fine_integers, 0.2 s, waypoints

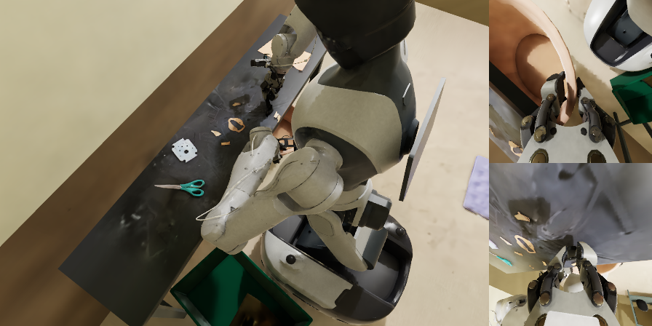R 327 -181 32, 16 23 -96, -53 -80 -28, 16. L 170 -25 -60, -11 -48 -87, -57 75 -34, 15. Camera -25 559 996, 25 -40 -88, -85 -53 0
32665,-18079,3242,-27476,8308,-1260,1625,16987,-2463,-5986,8070,-26921,6490,1496

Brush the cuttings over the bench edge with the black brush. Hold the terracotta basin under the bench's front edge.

29199,-17858,3242,-27412,8450,-1378,0,16975,-2444,-5992,8052,-26924,6508,0
